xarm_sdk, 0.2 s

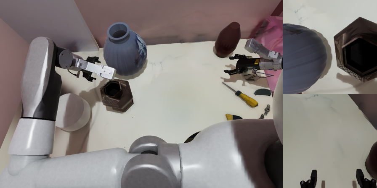R 473 -136 107, 40 66 -63, 90 -41 13, 69. L 385 494 241, 37 -9 -93, -88 29 -38, 69. Camera 5 206 844, 39 12 -91, 3 -99 -11
right.set_servo_cartesian([473.0, -135.8, 107.2, 168.1, -49.6, 74.6])
right.set_gripper_position(850)
left.set_servo_cartesian([384.7, 494.4, 240.8, -157.8, 1.8, -107.8])
left.set_gripper_position(850)

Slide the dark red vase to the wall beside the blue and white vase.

right.set_servo_cartesian([480.4, -173.1, 106.4, 168.7, -48.0, 72.7])
